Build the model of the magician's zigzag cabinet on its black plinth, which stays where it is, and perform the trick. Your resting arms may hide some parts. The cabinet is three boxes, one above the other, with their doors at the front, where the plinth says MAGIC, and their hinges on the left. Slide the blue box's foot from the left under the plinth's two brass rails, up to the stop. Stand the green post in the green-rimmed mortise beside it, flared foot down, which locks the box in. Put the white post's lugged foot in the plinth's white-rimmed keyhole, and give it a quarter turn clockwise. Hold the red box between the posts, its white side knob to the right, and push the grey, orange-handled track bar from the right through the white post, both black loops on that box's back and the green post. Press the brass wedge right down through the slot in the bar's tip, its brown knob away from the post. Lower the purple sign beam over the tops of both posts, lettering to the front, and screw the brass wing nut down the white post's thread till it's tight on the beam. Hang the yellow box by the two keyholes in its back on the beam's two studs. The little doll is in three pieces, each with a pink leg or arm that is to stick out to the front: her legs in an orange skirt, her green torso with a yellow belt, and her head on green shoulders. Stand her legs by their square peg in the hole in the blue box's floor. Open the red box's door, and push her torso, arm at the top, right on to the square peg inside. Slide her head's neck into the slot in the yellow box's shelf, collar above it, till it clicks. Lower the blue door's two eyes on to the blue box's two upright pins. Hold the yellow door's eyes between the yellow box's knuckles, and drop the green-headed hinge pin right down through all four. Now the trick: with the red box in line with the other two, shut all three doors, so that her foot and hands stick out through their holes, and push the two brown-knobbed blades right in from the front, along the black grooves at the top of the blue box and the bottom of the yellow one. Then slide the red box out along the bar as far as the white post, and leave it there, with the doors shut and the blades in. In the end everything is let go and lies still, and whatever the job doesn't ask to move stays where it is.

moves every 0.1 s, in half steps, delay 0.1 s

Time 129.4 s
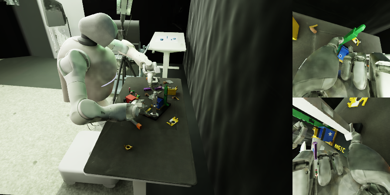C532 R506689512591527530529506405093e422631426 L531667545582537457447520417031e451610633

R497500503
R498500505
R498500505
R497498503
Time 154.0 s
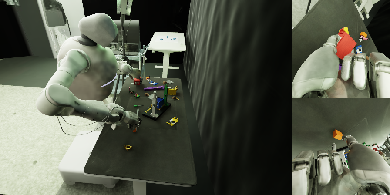C532 R479690467508596526401505511035e402600407 L473686633503567575600499497059e370641610

hold
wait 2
L517508499e517508508
L555520496e555522522
L582520497e583526529
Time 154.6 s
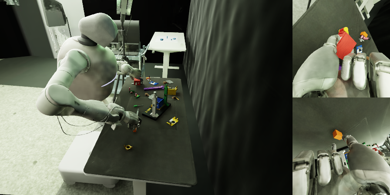C532 R479690467508596526401505511035e402600407 L476688633502567574600499497059e373642611

L568510501e570518524
L529500502e529506511
L505498502
hold
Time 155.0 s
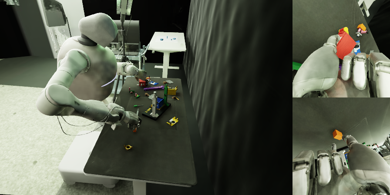C532 R479690467508596526401505511035e402600407 L487690633503567574600499497059e384645615

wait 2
L500510500
L499520498
L501518497499502498490
L502508499
